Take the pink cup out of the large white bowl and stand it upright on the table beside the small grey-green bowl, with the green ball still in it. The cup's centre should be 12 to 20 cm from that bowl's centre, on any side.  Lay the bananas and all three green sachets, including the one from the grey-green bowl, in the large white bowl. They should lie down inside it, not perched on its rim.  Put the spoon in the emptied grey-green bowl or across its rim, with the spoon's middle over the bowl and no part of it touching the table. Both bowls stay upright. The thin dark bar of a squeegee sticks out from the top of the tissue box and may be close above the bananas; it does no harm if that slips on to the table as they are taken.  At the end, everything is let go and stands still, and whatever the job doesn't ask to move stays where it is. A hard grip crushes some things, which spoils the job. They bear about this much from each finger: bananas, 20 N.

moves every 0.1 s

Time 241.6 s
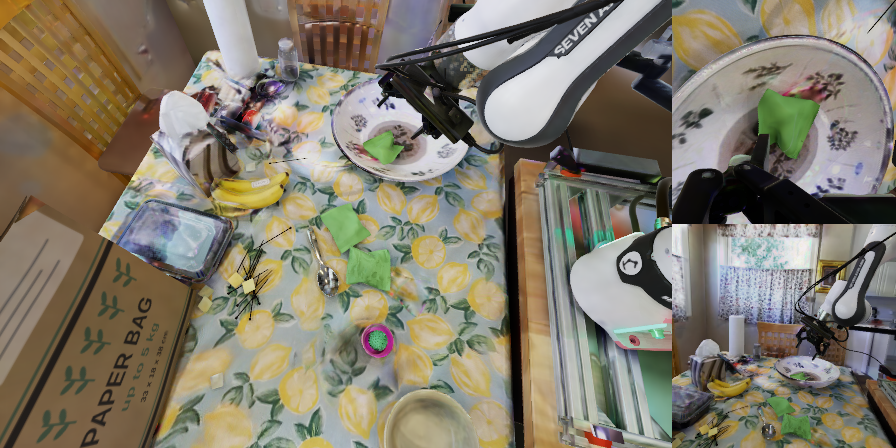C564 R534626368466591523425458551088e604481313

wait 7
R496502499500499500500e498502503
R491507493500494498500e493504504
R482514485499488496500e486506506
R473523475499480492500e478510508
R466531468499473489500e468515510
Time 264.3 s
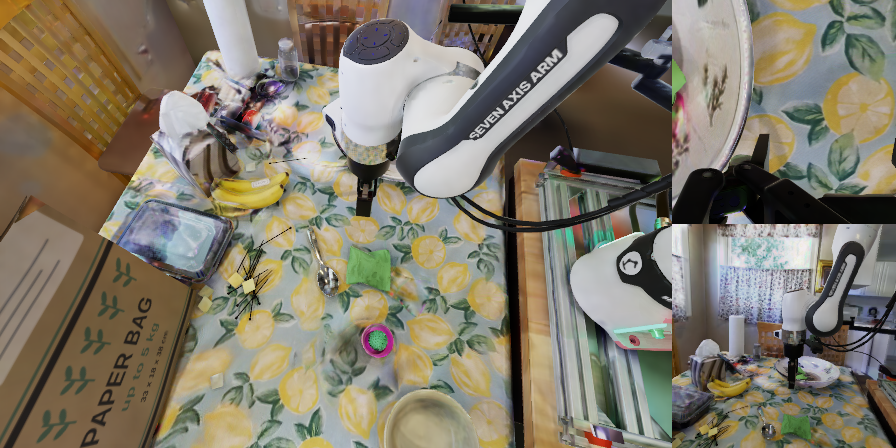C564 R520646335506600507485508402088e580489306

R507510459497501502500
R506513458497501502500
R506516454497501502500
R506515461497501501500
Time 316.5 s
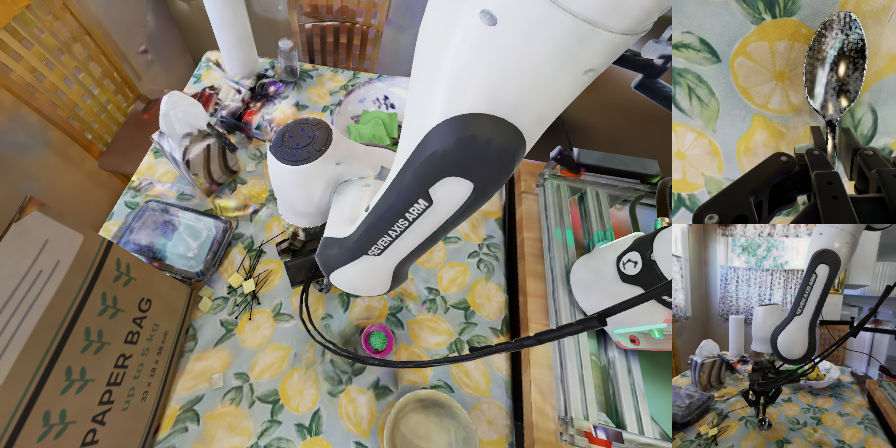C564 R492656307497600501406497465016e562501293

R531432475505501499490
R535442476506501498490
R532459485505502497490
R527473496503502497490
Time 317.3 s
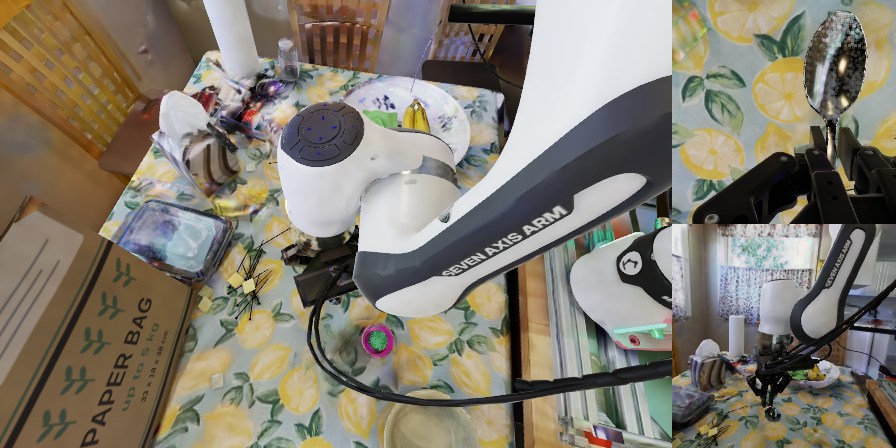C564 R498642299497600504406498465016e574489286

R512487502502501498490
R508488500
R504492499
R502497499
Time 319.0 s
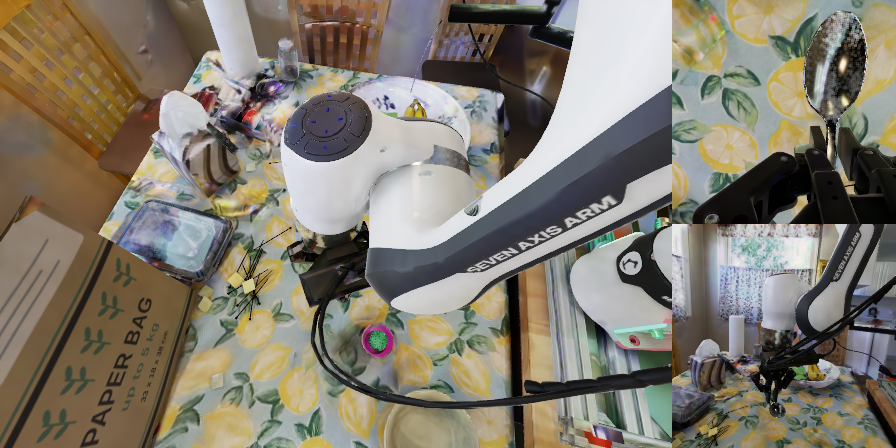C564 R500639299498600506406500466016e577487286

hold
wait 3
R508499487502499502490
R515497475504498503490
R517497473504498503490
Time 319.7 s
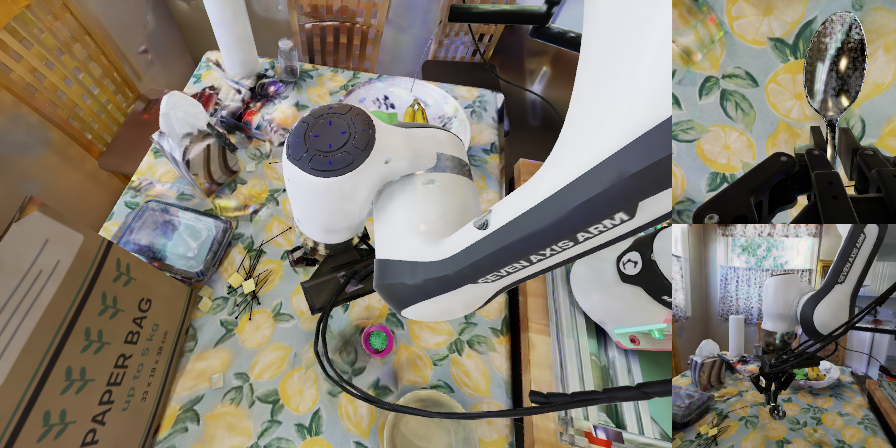C564 R501640297497600509407501464016e577487284

R523495466505498504490
R527492463505498505490
R531489461506498506490
R528489467504499505490
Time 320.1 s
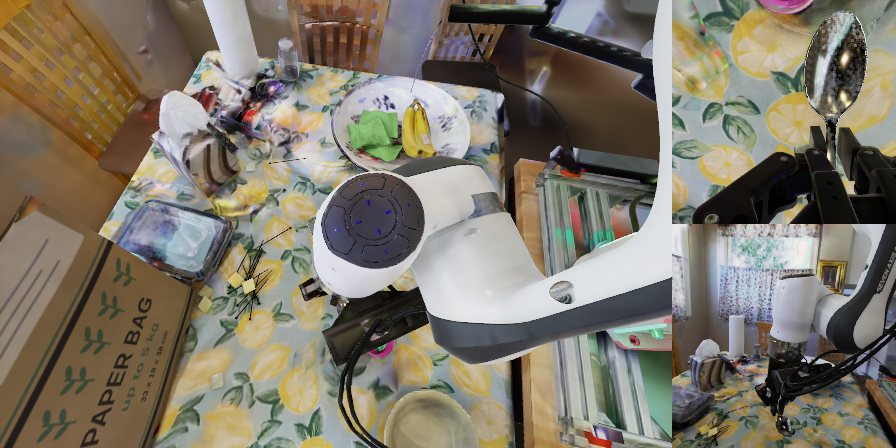C564 R505640286494599516408501460016e579486277

R529488466504499505490
R529488465504499505490
R531488461505499506490
R527490467503499505490
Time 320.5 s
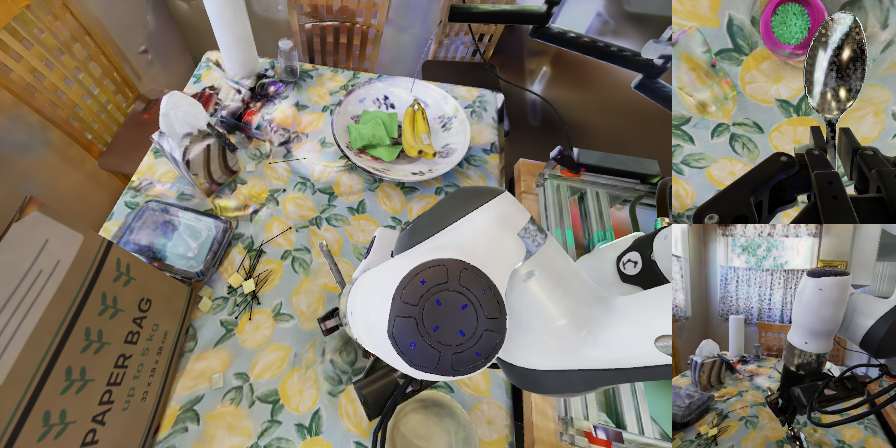C564 R511639276489597522410500457016e584484271

R528490466503499504490
R529490466504499504490
R531489464506499504490
R528490471505500503490
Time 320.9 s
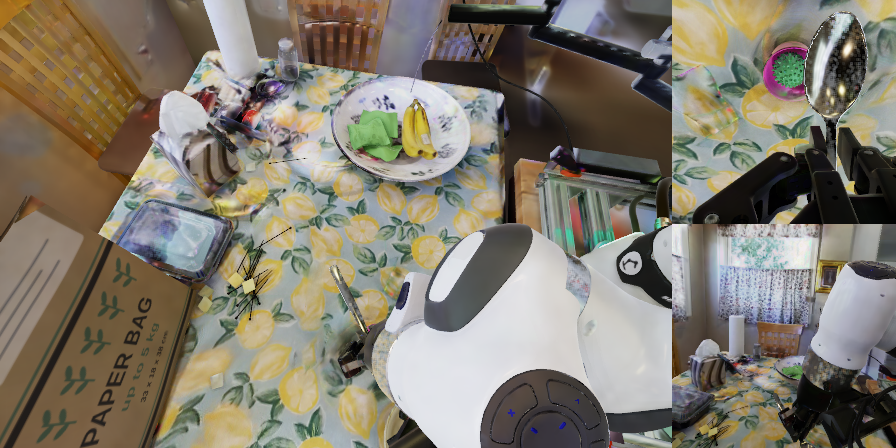C564 R516638266484595526411498454016e588482268

R528489470506500503490
R529489470506499504490
R531489467507498504490
R528490472506499503490
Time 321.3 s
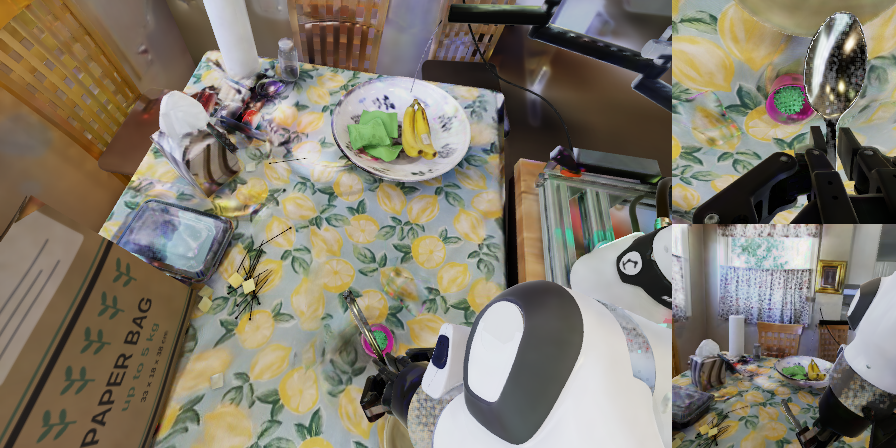C564 R523637254480593532413498451016e592481263

R529490471506499503490
R529490469507499503490
R530489465508498504490
R524490471507499504490
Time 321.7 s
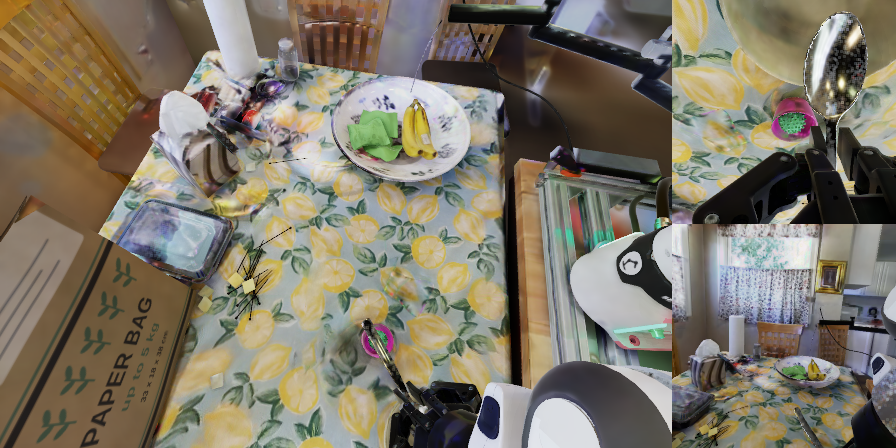C564 R530636244477590538414499448016e595481260

R520503474506499503490
R517516479505500503490
R514521485505501502490
R509532491504501501490
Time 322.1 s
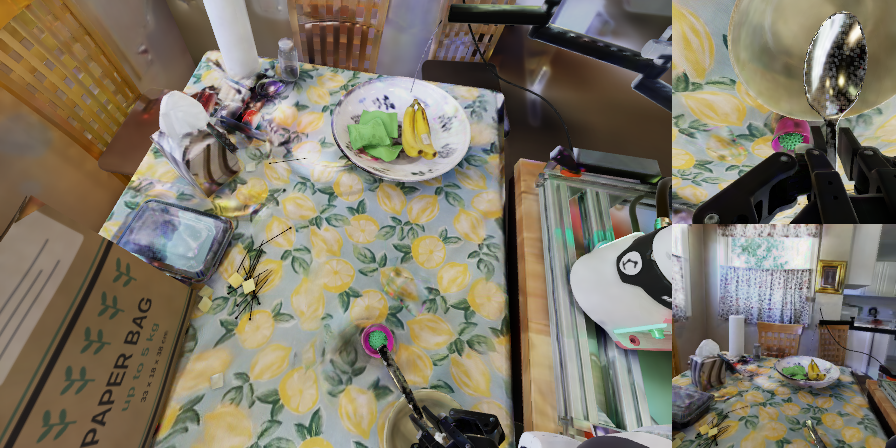C564 R534639237474588540415499447016e596483254

R504540496503501501490
R501538498
R501535497
R501528496
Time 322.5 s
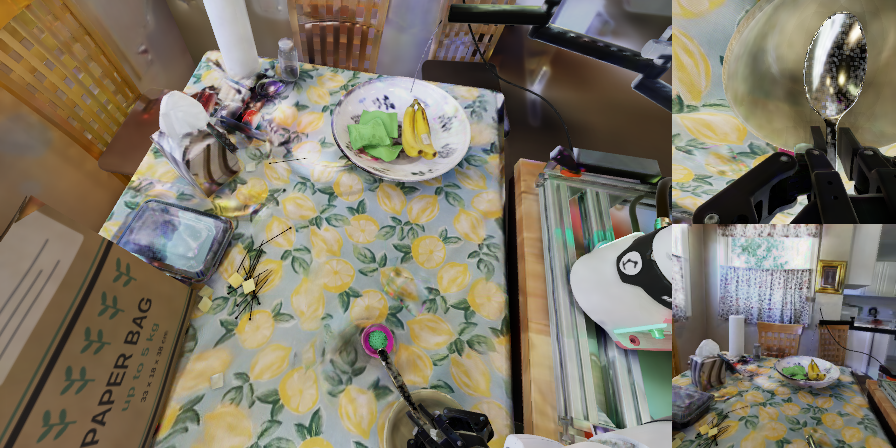C564 R535649238474586543415501447016e591489246

R501523495
R501515495e500512482
R502509495e503507487
R502505495
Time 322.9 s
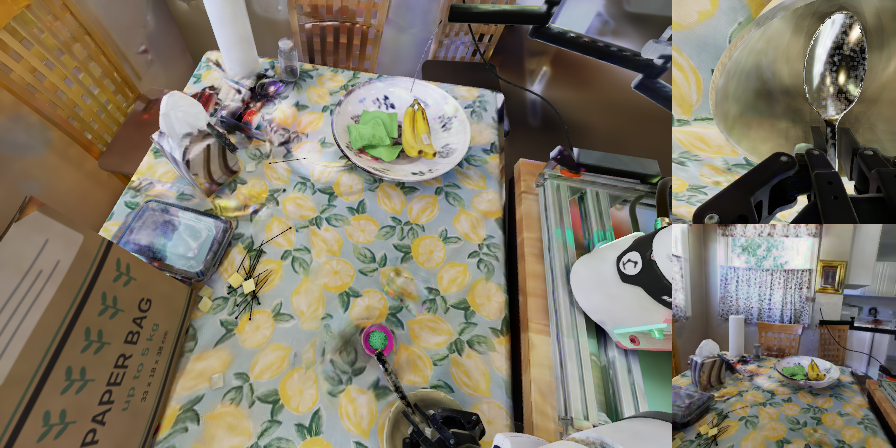C564 R534653237473586543415501447016e590492242

R504503496
R504503497499501500518
R504503498499502499518
R504502498499502499518
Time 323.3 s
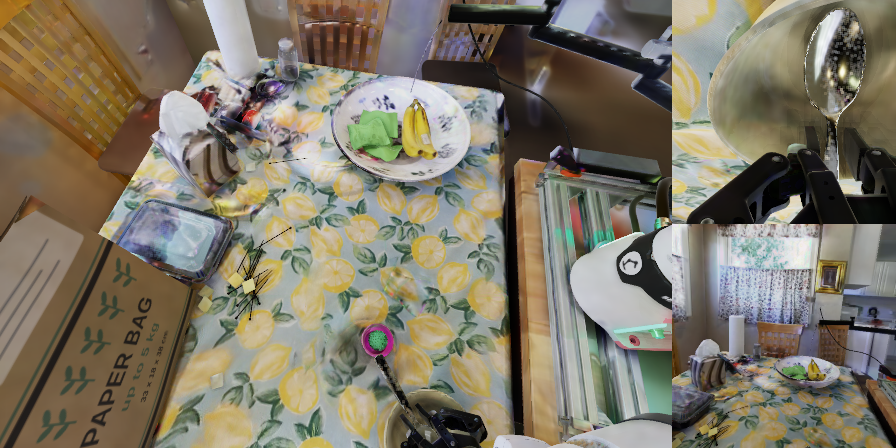C564 R534653237473586543415500447029e590493241

R503502498499501499509
R502501499
hold
hold
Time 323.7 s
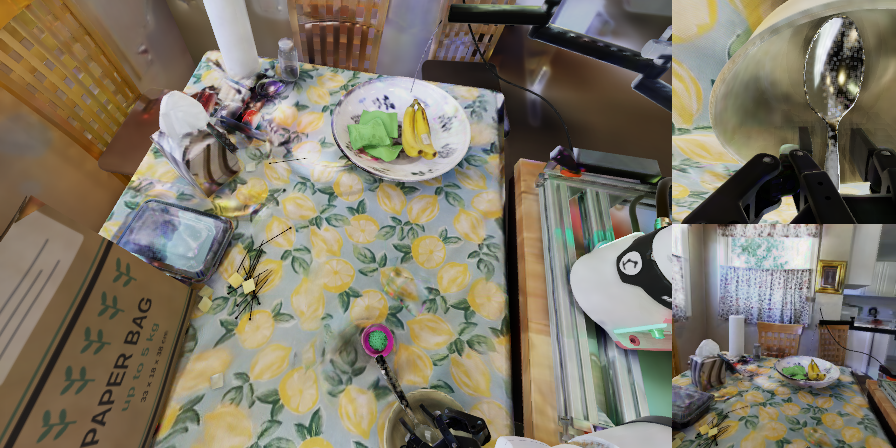C564 R535653236474587543415500448034e590493241

hold
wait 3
R504490496
R507481492
R509460488497500498540
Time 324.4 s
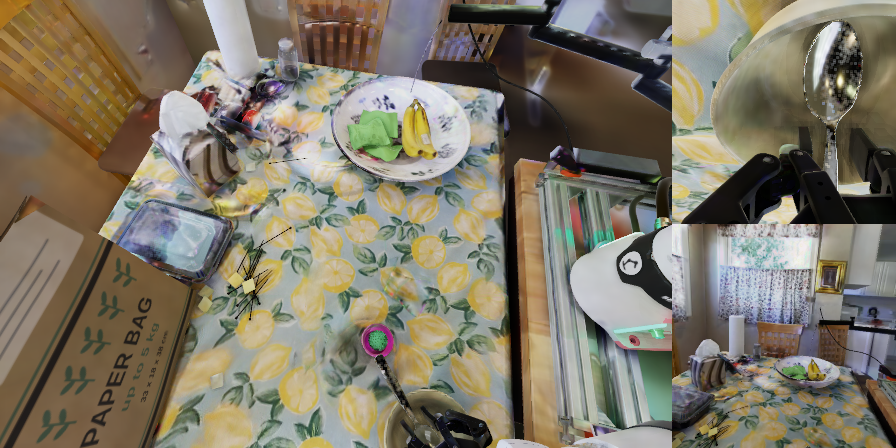C564 R535653235475587542415500448035e591492242

R510441487493500496540
R509423495488500492540
R507411503484500489540
R507429511487500491532
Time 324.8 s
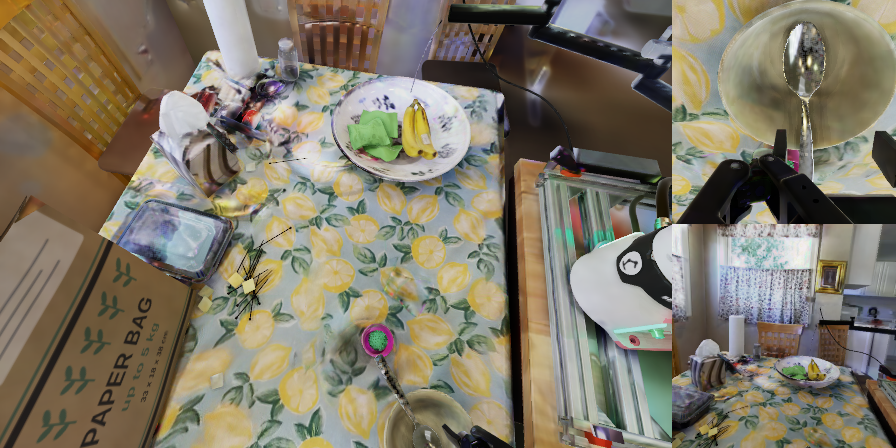C564 R534636229481593530415500448070e598482255

R508439515489500492523
R511451514491500492514
R512467511494500494500
R510478509498500496500
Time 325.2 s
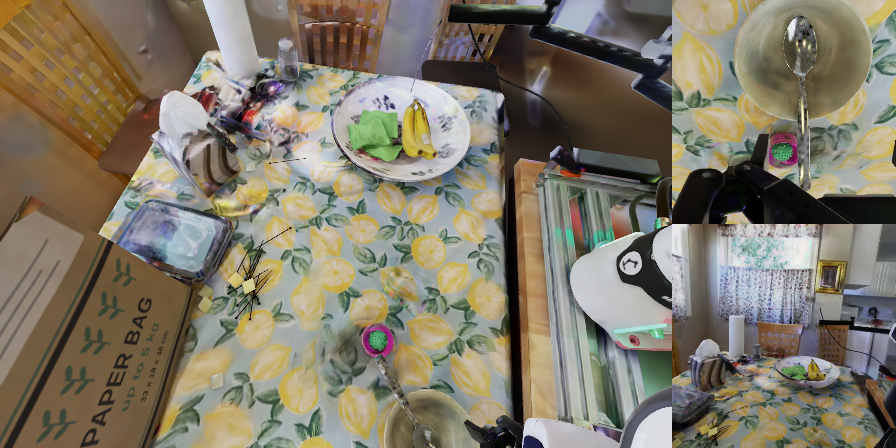C564 R535623230486597519415498448088e605476271

R509488509
R508493509
R506495509
R505495508
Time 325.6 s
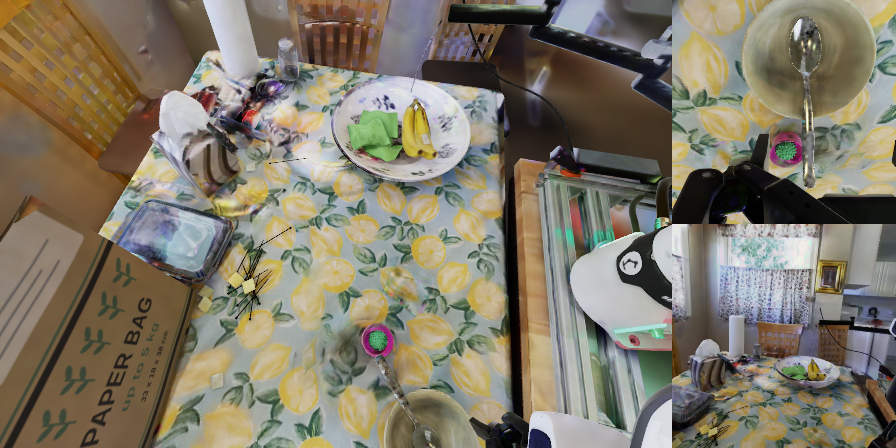C564 R536622231488597519415500447088e607475273

R504494506
R503495504
R502496502
R501498501
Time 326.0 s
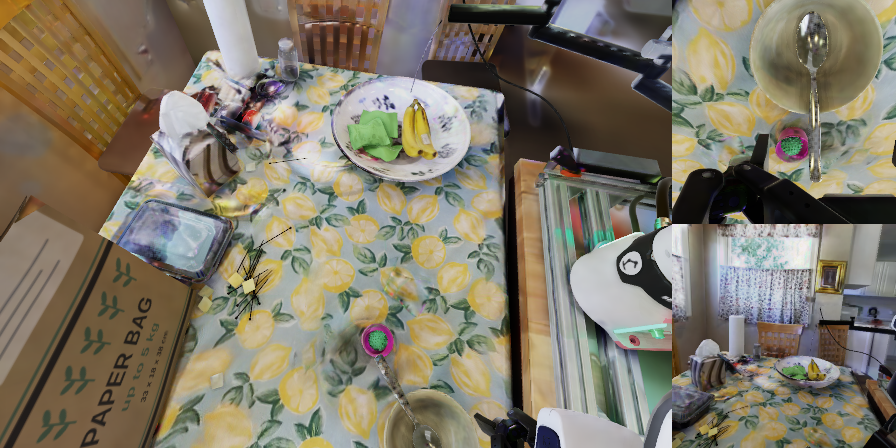C564 R537621233488597520415501448088e608475275

hold
hold
hold
hold
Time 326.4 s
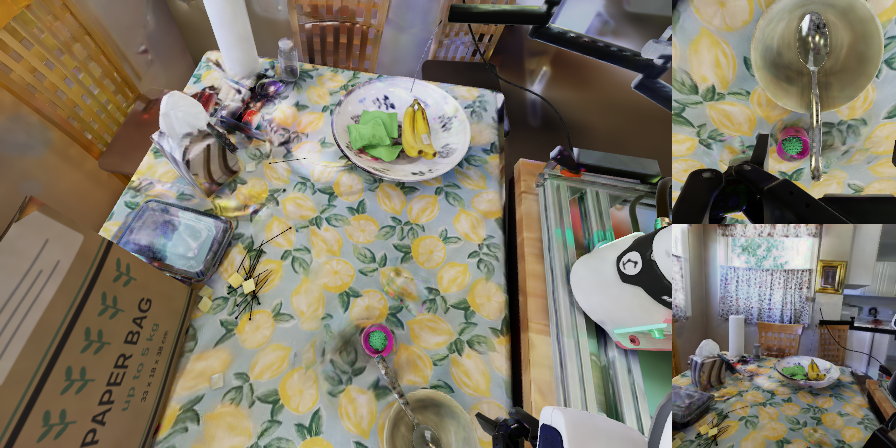C564 R537620233488597520415501448088e608475275

hold
hold
hold
hold
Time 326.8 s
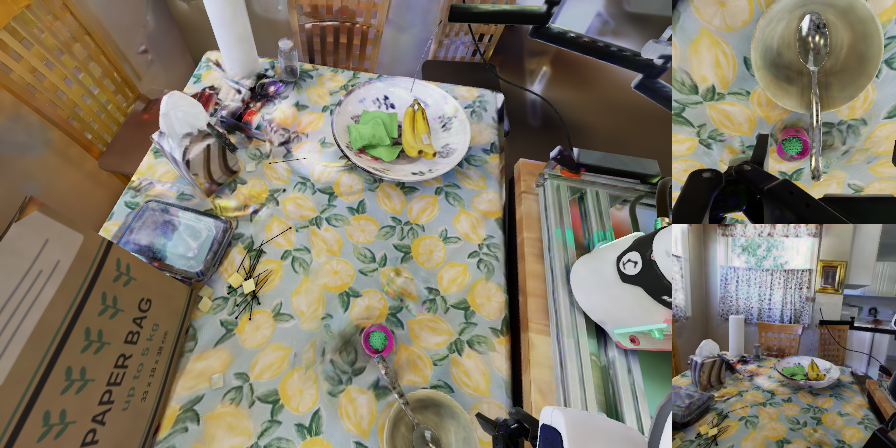C564 R537620233488597520415501448088e608475275

hold
hold
hold
hold
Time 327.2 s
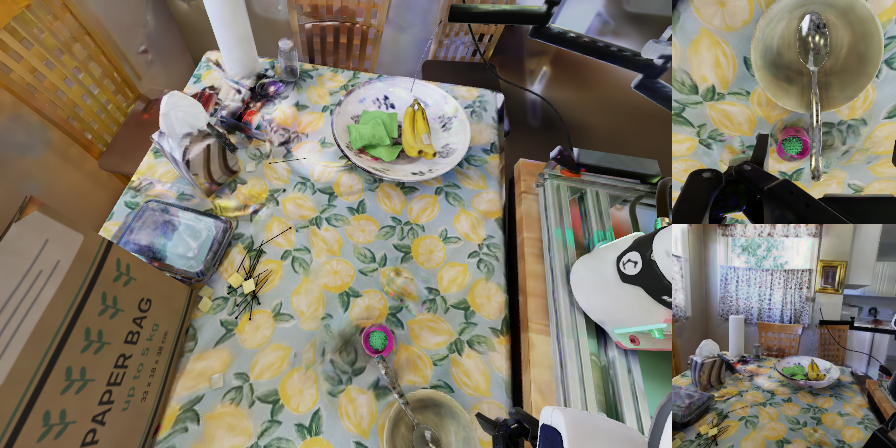C564 R537620233488597520415501448088e608475275

hold
hold
hold
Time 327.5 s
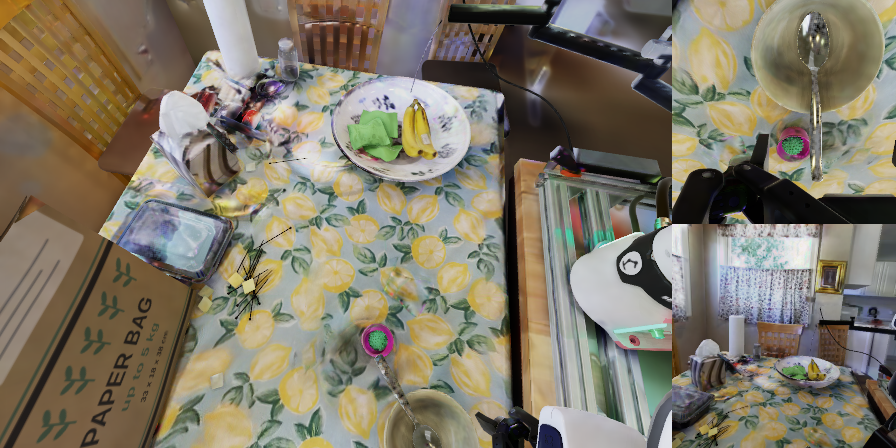C564 R537621233488597520415501448088e608475275

hold
hold
hold
R498500499
done
